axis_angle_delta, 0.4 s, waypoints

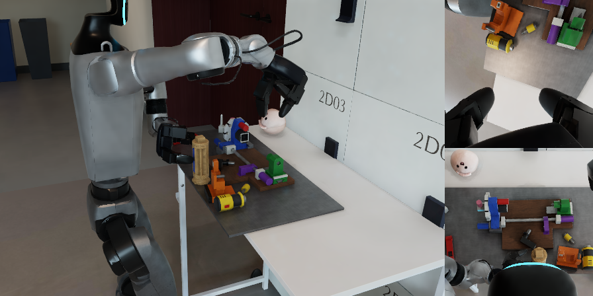R 331 -163 222, -23 -7 -97, 94 26 -24, 48, tips -17 55 129, -18 112 126, -50 44 59. L 198 -6 77, 73 -66 -21, -67 -74 -3, 62, tips 14 47 125, 15 119 132, 46 41 54. Camera -90 -920 514, 34 85 -40, 93 -37 1

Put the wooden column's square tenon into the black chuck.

right position: 0.0 0.0 0.0; rotation: -0.73 -0.57 0.38 0.1; gripper: 5.4; thumb: 0.0 0.0 0.0; index: 0.0 -0.1 0.0; middle: 0.0 0.0 0.0
left position: -0.5 0.0 -0.8; rotation: -0.13 0.99 0.04 2.0; gripper: 6.8; thumb: 0.0 0.0 0.0; index: 0.0 -0.1 0.0; middle: 0.0 0.0 0.0
